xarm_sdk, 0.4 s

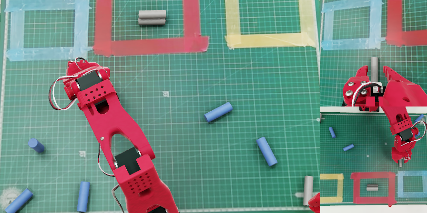R 277 148 47, 41 21 -89, 3 -98 -21, 24. Camera -10 1 871, 26 1 -96, 0 -100 -1
arm.set_servo_cartesian([277.0, 148.4, 47.2, -166.5, -24.0, -3.5])
arm.set_gripper_position(182)

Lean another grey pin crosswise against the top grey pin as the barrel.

arm.set_servo_cartesian([271.7, 157.3, 41.9, -167.1, -22.3, -2.7])
arm.set_gripper_position(177)
